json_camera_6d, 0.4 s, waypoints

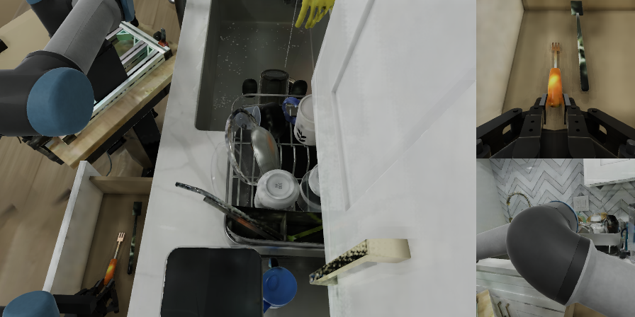R -341 328 802, 3 -26 97, 100 2 -2, 18. Camera 951, -1 -46 -89
{"arm": {"position": [-0.341, 0.328, 0.802], "rotation": [0.015, -0.966, -0.258, 1.000, 0.021, -0.022], "gripper": 0.018}}

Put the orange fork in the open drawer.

{"arm": {"position": [-0.340, 0.328, 0.776], "rotation": [0.016, -0.966, -0.257, 1.000, 0.022, -0.021], "gripper": 0.060}}
